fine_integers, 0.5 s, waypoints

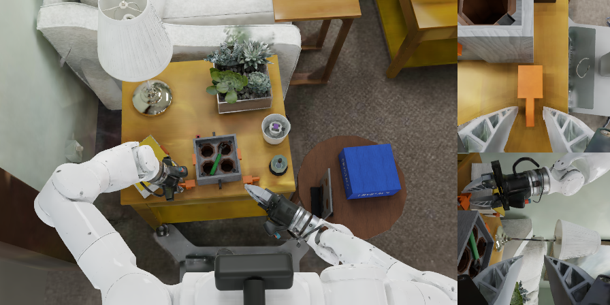R 338 -37 202, 60 80 0, 0 0 100, 29. L 404 194 27, 3 -33 -94, -100 -9 -1, 27. Camera -11 26 1423, 35 0 -94, -4 -100 -1
33798,-3738,20194,6224,18549,18462,2945,40414,19391,2704,21280,-19557,3745,2725

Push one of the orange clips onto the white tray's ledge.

33797,-3726,20189,6232,18569,18444,2958,40525,19011,1944,21268,-19536,3794,2280
